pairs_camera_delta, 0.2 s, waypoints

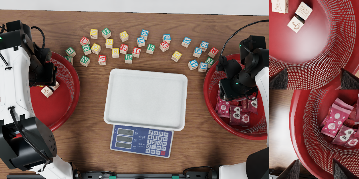R 315 18 778, -4 36 93, 97 -22 13, 39. L -303 -22 773, -3 36 93, 100 0 4, 62. Camera 913, 4 -35 -94

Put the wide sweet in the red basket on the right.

done
